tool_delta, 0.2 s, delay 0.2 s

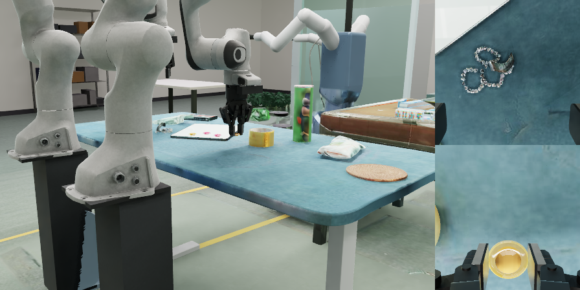R 64 263 1427, 0 100 1, -78 0 -62, 27. L -236 99 1692, 0 100 0, -78 0 -62, 85. Camera 326, 0 22 98, 100 0 0

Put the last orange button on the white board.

R454487501500500500473 L500500500500500500501
